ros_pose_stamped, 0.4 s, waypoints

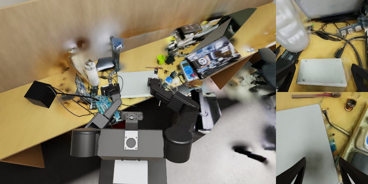R 549 -158 67, 54 -10 -84, -12 -99 4, 60. L 519 209 41, 75 43 -51, 40 -90 -17, 100. Camera -149 -18 1205, 47 -1 -88, 2 -100 2
right_pose: {position: {x: 0.5486, y: -0.1576, z: 0.0670}, orientation: {x: 0.957, y: -0.053, z: 0.285, w: 0.034}}
right_gripper: {position: 0.0598}
left_pose: {position: {x: 0.5193, y: 0.2088, z: 0.0410}, orientation: {x: -0.858, y: -0.137, z: -0.463, w: 0.175}}
left_gripper: {position: 0.0995}

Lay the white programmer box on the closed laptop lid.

right_pose: {position: {x: 0.6470, y: -0.2008, z: 0.0859}, orientation: {x: 0.914, y: -0.171, z: 0.359, w: 0.078}}
right_gripper: {position: 0.0604}
left_pose: {position: {x: 0.5220, y: 0.2183, z: 0.0304}, orientation: {x: -0.860, y: -0.138, z: -0.457, w: 0.179}}
left_gripper: {position: 0.0996}
